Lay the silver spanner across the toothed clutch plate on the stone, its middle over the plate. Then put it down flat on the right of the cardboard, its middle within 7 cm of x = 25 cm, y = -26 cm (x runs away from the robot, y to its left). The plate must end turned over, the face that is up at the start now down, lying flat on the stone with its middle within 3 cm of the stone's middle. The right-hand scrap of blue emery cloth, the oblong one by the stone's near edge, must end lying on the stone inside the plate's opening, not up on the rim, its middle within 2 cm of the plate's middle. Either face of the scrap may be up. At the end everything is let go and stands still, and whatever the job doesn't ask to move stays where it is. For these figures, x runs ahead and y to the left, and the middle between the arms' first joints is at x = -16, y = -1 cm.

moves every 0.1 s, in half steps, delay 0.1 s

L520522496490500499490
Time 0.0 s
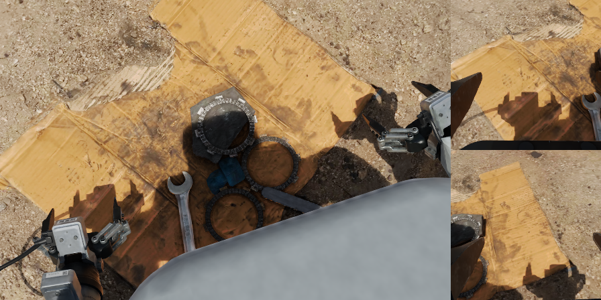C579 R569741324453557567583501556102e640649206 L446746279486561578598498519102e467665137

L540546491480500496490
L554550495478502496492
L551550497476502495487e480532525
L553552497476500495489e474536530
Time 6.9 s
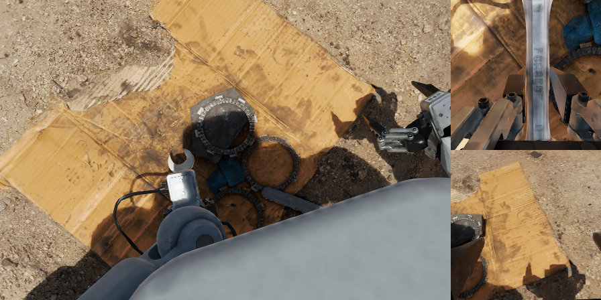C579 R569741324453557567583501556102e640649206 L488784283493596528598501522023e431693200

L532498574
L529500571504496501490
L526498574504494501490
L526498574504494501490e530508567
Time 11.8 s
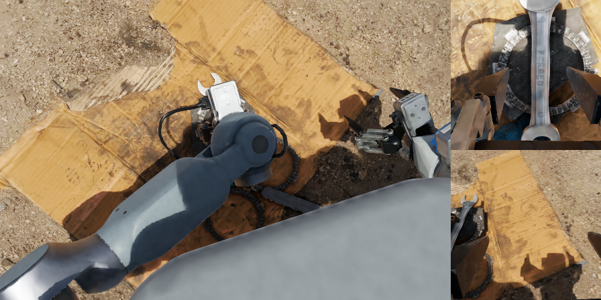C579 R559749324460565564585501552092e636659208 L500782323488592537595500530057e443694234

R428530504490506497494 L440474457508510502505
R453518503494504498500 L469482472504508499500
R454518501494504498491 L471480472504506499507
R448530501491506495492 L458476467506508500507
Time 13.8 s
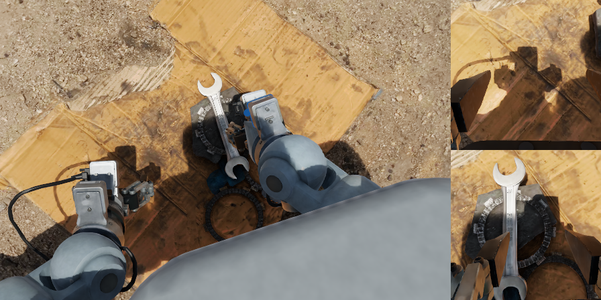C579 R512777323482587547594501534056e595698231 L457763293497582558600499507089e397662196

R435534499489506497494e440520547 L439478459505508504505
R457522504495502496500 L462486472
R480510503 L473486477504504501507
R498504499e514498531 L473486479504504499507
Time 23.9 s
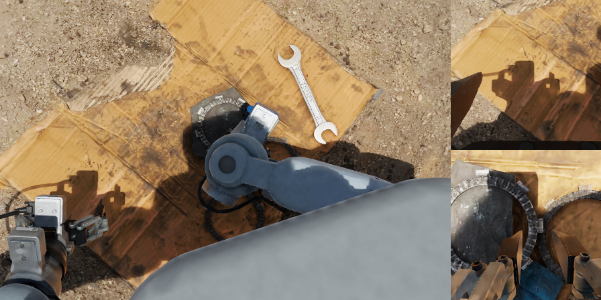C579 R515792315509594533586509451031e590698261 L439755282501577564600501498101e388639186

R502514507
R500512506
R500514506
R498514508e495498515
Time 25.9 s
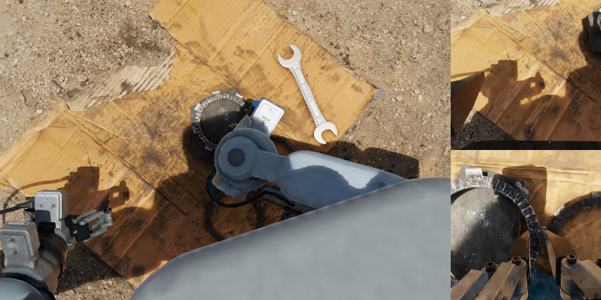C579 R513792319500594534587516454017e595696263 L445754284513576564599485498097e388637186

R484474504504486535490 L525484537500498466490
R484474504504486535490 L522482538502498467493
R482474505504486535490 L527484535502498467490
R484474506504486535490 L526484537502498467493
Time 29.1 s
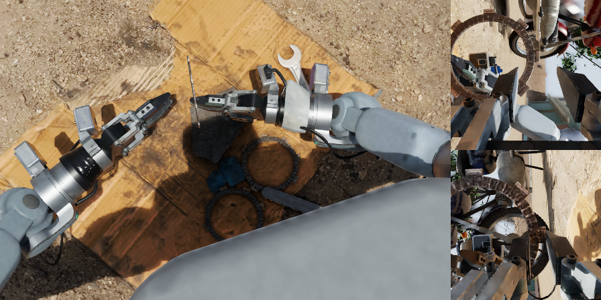C579 R486762327400500508500600500017e597691277 L482733320576500565501400500037e405675204

hold
hold
hold
hold
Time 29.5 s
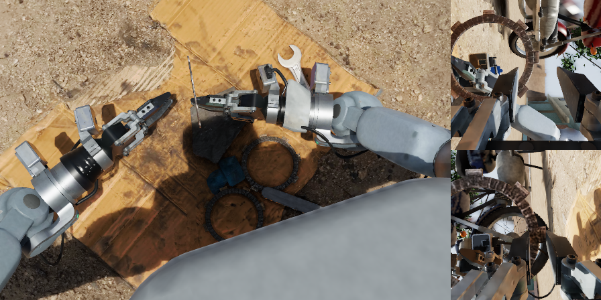C579 R487762327400500507500600500017e597691277 L482733320576500566500400500037e405675204

hold
hold
hold
L517502513
L530504524499500502500
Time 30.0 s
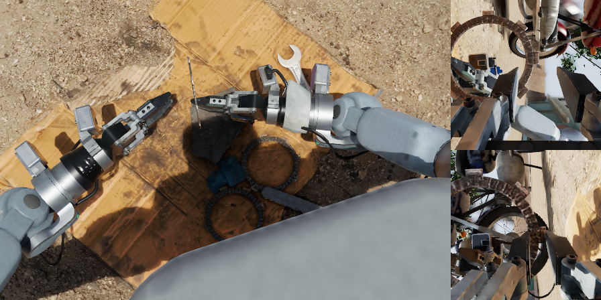C579 R487762326400500508500600500017e597691277 L482734320575500566500400500037e406675205

L536502527
L527500523499500502500
L518500516
L513500512
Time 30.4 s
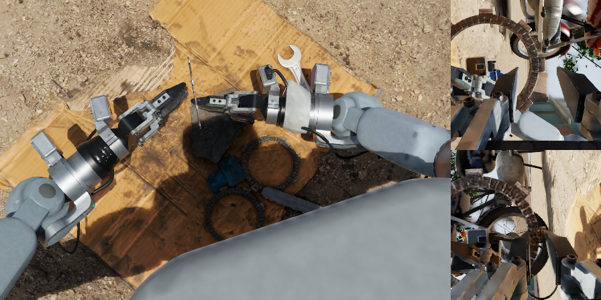C579 R487762326400500508500600500017e597691277 L488734325575502566501400501037e408678208

L513498512
L513500512
L511500512
L512500510
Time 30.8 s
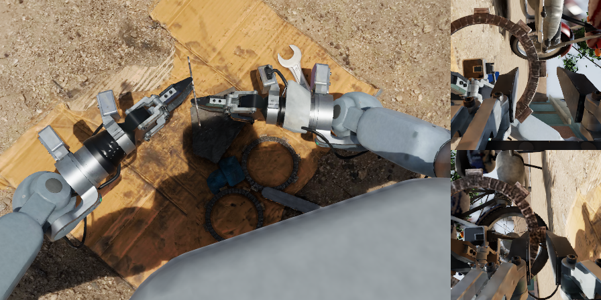C579 R487762326400500508500600500017e597691277 L491734327575501566501400500037e409679209

L512500510
L506500508
L501500504499500502464
L499502502499500502464
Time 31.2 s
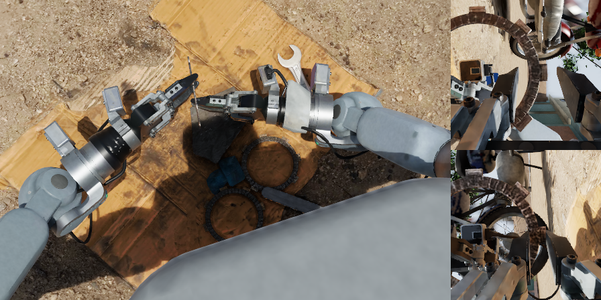C579 R487762326400500508500600500017e597691277 L492734328575501566501400501031e410680210

L500498500502500501475
L498498499502500501484
L498500499500500500484e494494507
L500500500499500502484e494494507
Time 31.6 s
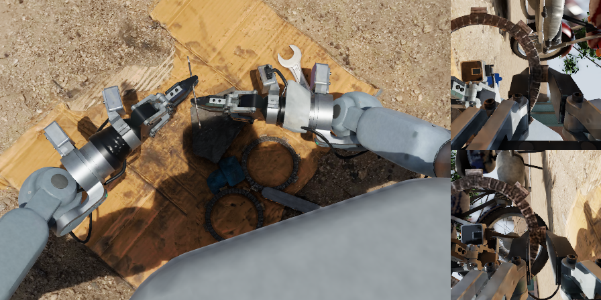C579 R487762327400500508500600500017e597691277 L492734328575501566502400500017e410680210

hold
hold
hold
hold
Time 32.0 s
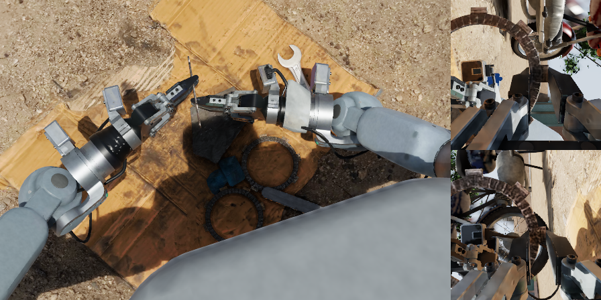C579 R487762327400500508500600500017e597691277 L493734328575502566502400500017e410679210

R500502500500500500520
R500502500500500500520
R499500502500500500518
R496498499500498500506
hold
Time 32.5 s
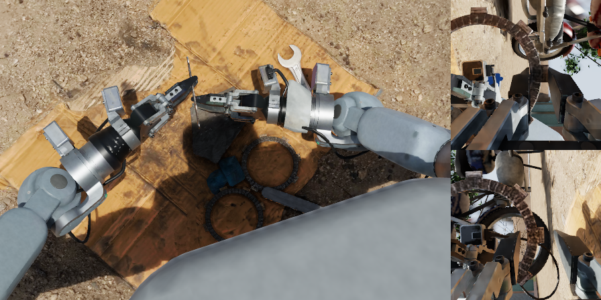C579 R487762327400501508501600500035e597691277 L492734328575502566503400501017e409679210

hold
hold
R530502498501500496500 L506514500500502513490
R559504497502500492500 L513530500501504525490
R566506497503500490500 L511524499502504521490
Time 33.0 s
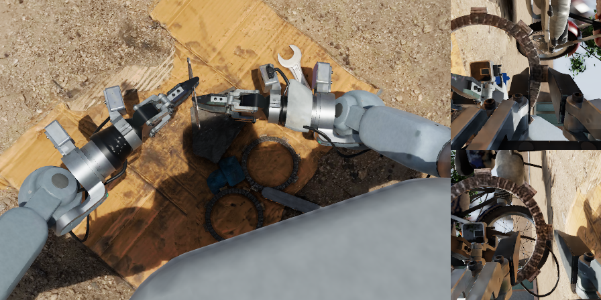C579 R492762326400503507503600501035e601689277 L493738328575509565512401500017e409679211

R551508498504498478500 L513526498501504525490
R540506497507496469500 L516538496500504534490
R546500501510494466500 L520536497502504536490
R542498498508494467500 L521538498502504536490
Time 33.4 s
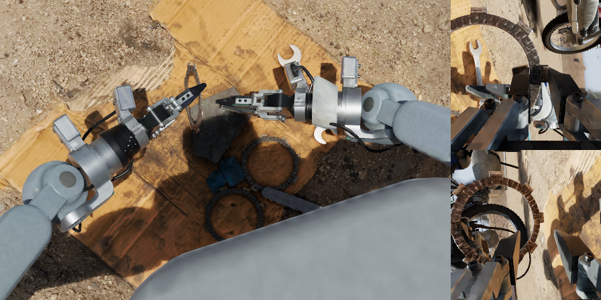C579 R501765326402520505521598504035e613682276 L496745328574523564531405500017e408677212

R540498497508494467500 L522538496502504536490
R541502496508494465500e557442513 L522538496502504536490
R540502497508494465505e550442515 L526536497500506535490
R541502496510494466505 L528534498500506535490e516516509
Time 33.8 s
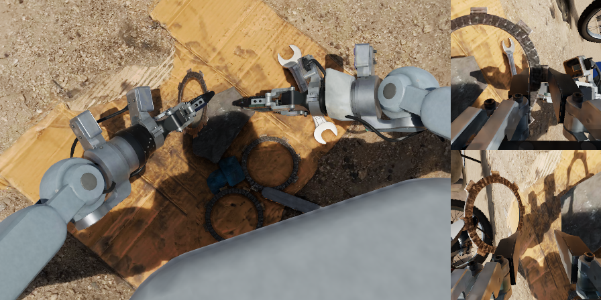C579 R511768327411545504545589511036e626672277 L498754328566543562556417499017e408677213

R540500497510494466505 L527534500502506536490e521520508
R540502497508494465500 L526536497502504534490
R540500499508494465500 L526538495500504535490
R542502500508494465500 L526538495500504535490
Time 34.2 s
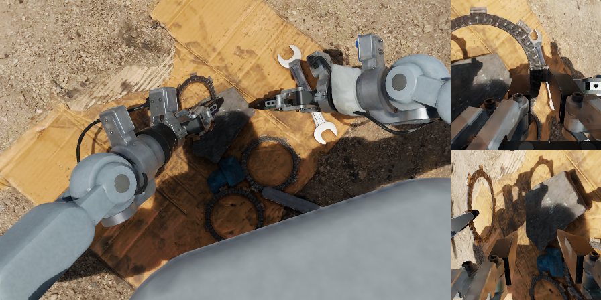C579 R520770327426567505566573518041e632664279 L502763327553559560576435496017e411681216

R542502498508494465500 L530536498502506536490
R542502498508496465500 L526540495500506535490
R540502497508496465500 L526540495500506535490
R540504497508494465500e500482521 L522544496500506535490
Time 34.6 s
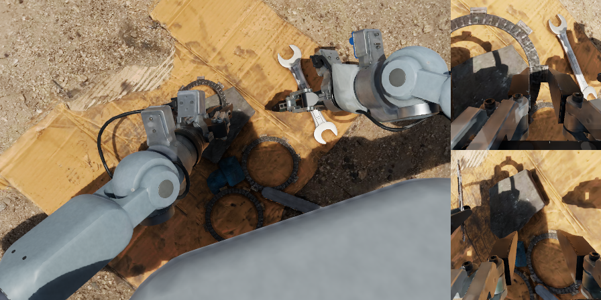C579 R530772327446584507582551524041e635659280 L506771327537571560591458494017e418685222

R542504500508494465500e495486524 L522546496499504537490
R543504502509494463500 L520546497499504537490e563532525
R542506500509494463505 L524544497499506537490e568532524
R532504497507494469505 L517546493500504534490
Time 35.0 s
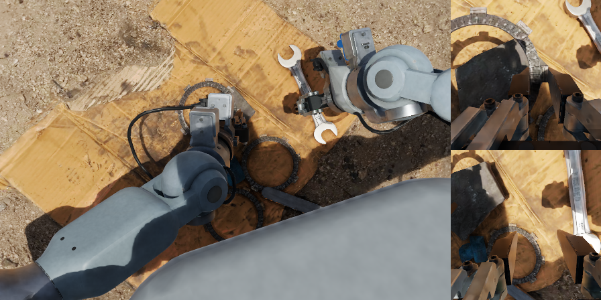C579 R540774327470595512592525529041e634658283 L509779327519579559598484490017e428690229

R520502496504496480500 L512532493500502521490
R513500498502498486500 L504530493498502512490
R513502500502498488500e492492521 L501528498499502510490
R511502499503498490500e491490522 L502526499500500508490
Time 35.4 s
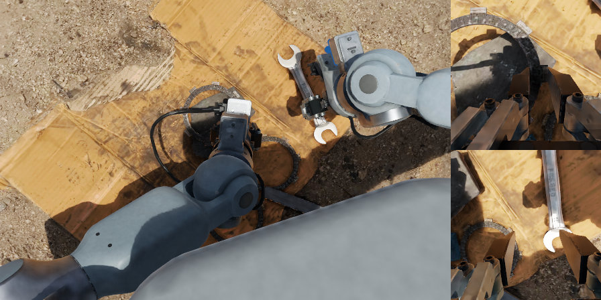C579 R545775327485598514594510532045e631659285 L512786326508580559599499489017e437693232

R512500502503498490500 L502520499498500508490
R511502499502498492500 L501520496498500506490
R506500500502498492500 L503518497500502506490
R509502498500498492500 L502518499
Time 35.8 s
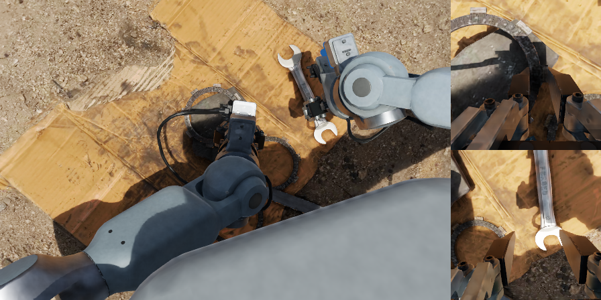C579 R548775327491598516594503533045e630658288 L512789327504581559599503488017e440694233

R506500500500500492500e492492519 L505518497499500504490
R506500502e494488519 L502512499
L501506496
L499504498
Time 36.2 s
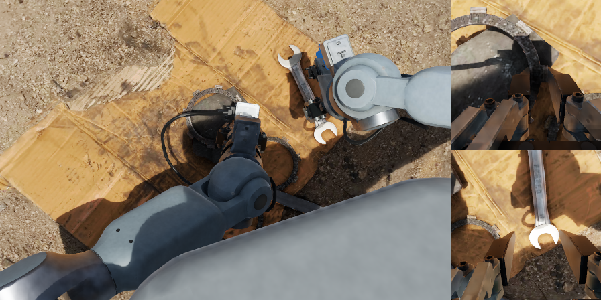C579 R548775327495599516594500534045e629658290 L513791327503581559599504488017e442694234

hold
hold
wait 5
L506504500
L511506499
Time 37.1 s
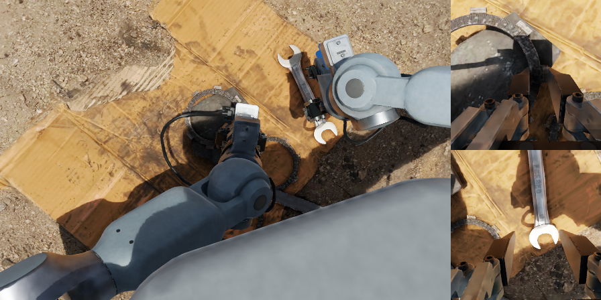C579 R548775327495599516594500534045e629658291 L512791326503581559599505488017e442695234

L511506497
L505510497
L502514501
L500512500
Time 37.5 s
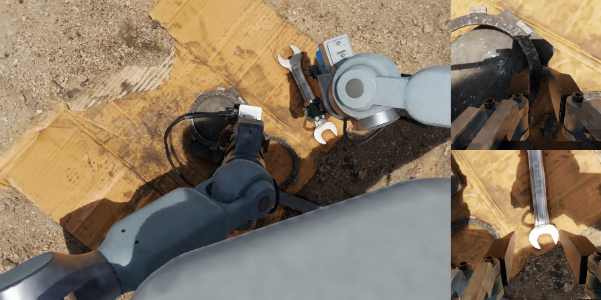C579 R548775327495599516594500534045e629658291 L514793326503581559599505488017e443695234

L500508500
L500508500
L502508501
L500500500
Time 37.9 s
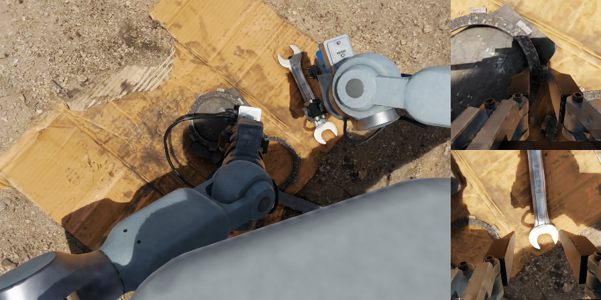C579 R548775327495599516594500534045e629658291 L514795326503581559599505488017e444695234

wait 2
L499498498
L499496498
L496496499
hold
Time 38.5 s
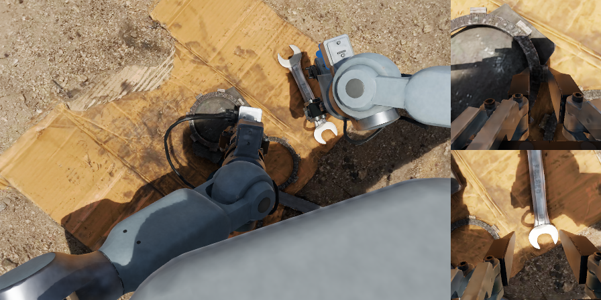C579 R548775327495599516594500534045e629658291 L514794326503581559599505488017e444695234

hold
hold
L498500501500500500516
L498500501500500500516
L498500501500500500514
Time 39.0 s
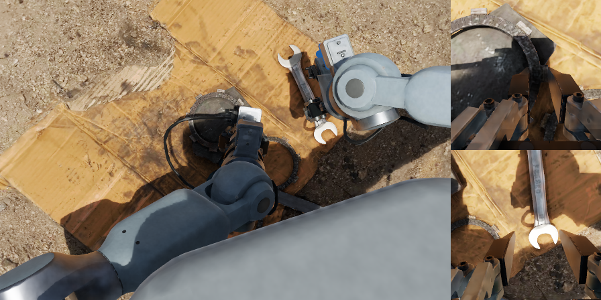C579 R548775327495599516594500534045e629658291 L514794326503581559599505488022e444695234

L499498502500500500505
L500498500
hold
hold
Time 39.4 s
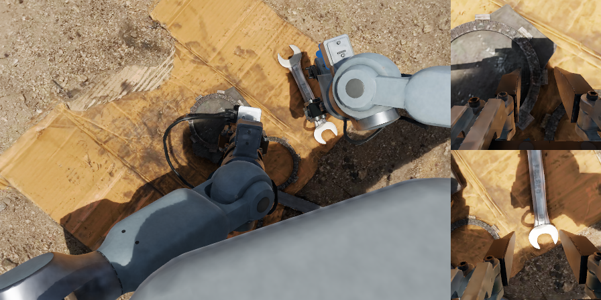C579 R548775327495599516594500534045e629658291 L513794326503581559599505488032e442695234

L493472496
L486444492
L487434494
R473506486 L473448486503498497513
R446510471e469524514 L456462474505498497513
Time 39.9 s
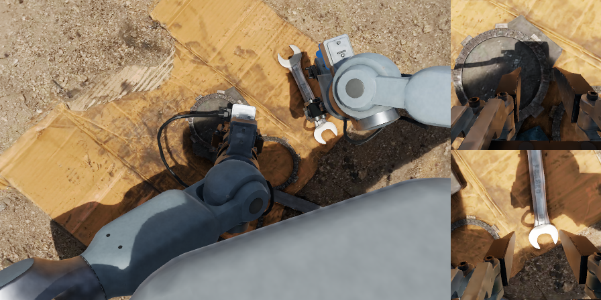C579 R548776327496598517594498533045e627659291 L509784324503581559599504489035e435693230

R427512459e460532515 L443474466502496499509
R432510463 L448474464501498498512
R431510465 L450472466503498497510e453484448
R432512463 L447474467502498499507e456482445
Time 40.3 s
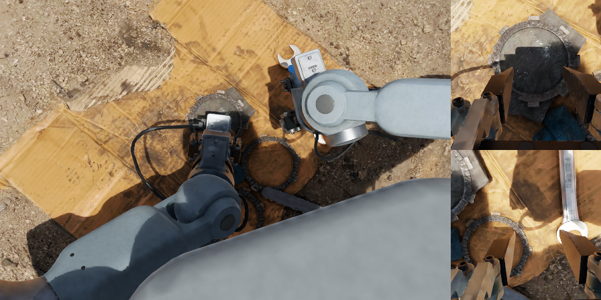C579 R535778320495598517594499533045e620665293 L496779317502580561599505491052e425689223

R432514461 L448476464501498496512
R432514461 L448472466501498496510
R434514462 L445474467502496499507
R434514463 L451472469503498497511
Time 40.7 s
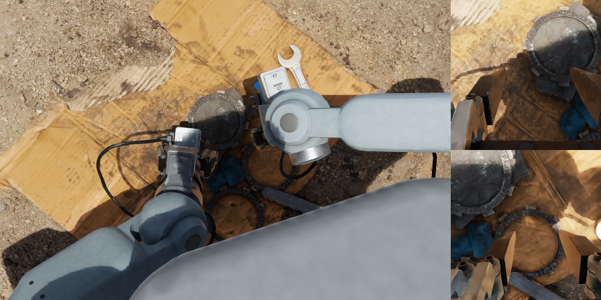C579 R523780314495599516594499533045e611672294 L486775311502579561600504492062e416684214

R434516463 L448472466501498496510
R436516464e451542483 L443474466501498498508
R447532469e454540478 L447474467502498499512e464462452
R454548474 L446474465502498499510e465460448
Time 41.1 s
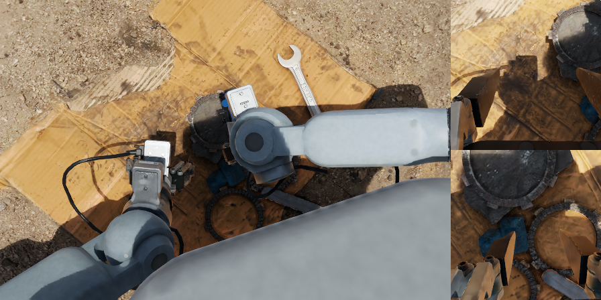C579 R511783308495599516594499534045e601680293 L475770305502578562600502494074e407676207

R459554477 L446476465501496498507
R477534485 L447474467502498499512
R492512493 L447474467503498497510
L449478468501498498507
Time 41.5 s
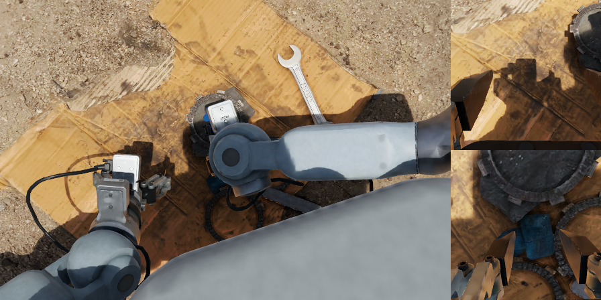C579 R505790305495599516594499533045e594685290 L463765299501577563600502496087e400668198

R496500499 L468484480
R496500499 L479486485501500498510
R496500499 L477488485502498499510
R497500497 L472490483502498501508
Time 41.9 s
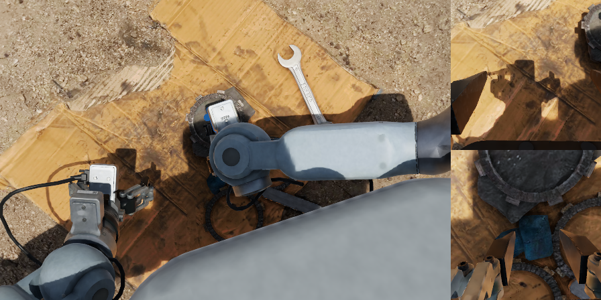C579 R505791305495599516594499533045e594685290 L456762295501577564600501497096e395660194

R497500497 L481492486
L484492489
L488494490
L490494491
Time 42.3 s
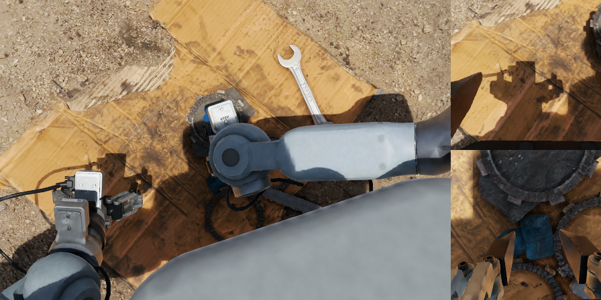C579 R505791305495599516594499533045e594685290 L452760292501577564600501497101e393655192

L490494493
L490494493501498498500
L492496493e500492485
L497498495
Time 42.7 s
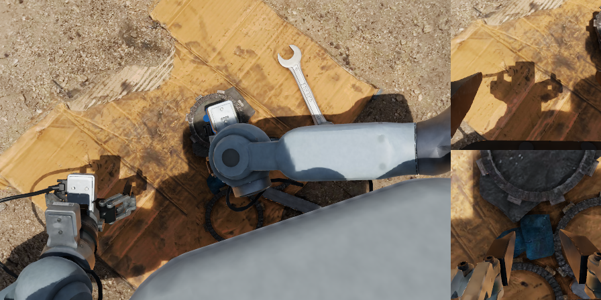C579 R505791305495599516594499533045e594685290 L449759291501576564600501498101e392653191

hold
hold
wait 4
R499506502501496502500
R499512502503492505500
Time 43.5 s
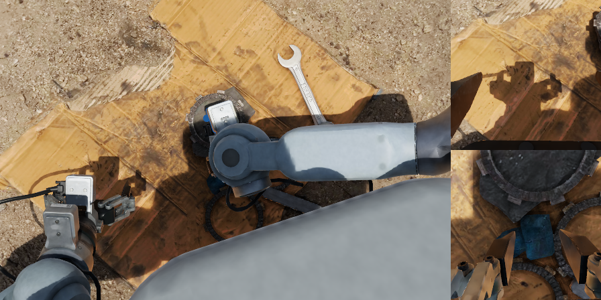C579 R504791305494598516594500534045e594685290 L449759291501577564600500498101e392652190

R506514500503494503500
R512516502504494501500
R506516502504494501500
R510516503504494501500
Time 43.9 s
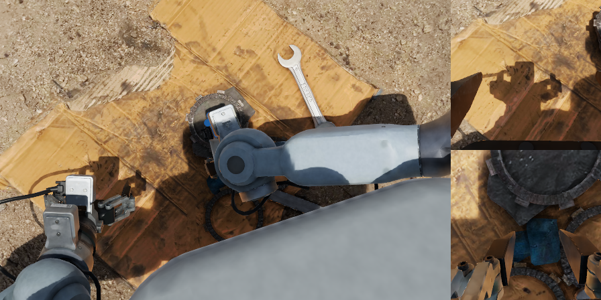C579 R503793305490598518592503539045e595684290 L449759291501577564600500498101e392652190

R508516502504494501500
R510518503503494503500
R510516503503494503500
R512516502
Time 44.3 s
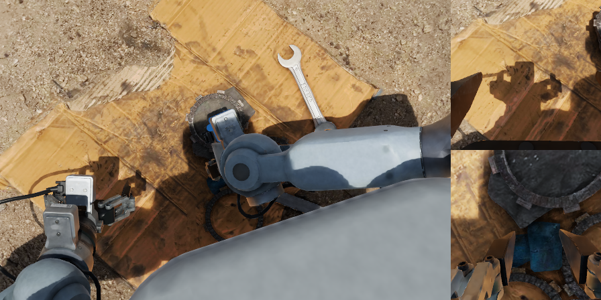C579 R503795305486597520590504543045e596684290 L449759291501577564600500498101e392652190

R508518500502498501500
R506516502
R506516500
R504516499
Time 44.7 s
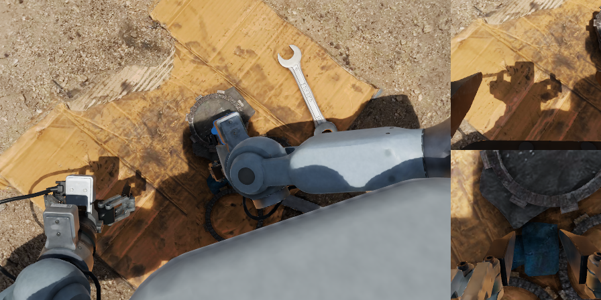C579 R504798306485597521590504544045e596684289 L449759291501577564600500498101e392652190

R504512499
R504510499
R502508501
R502510499
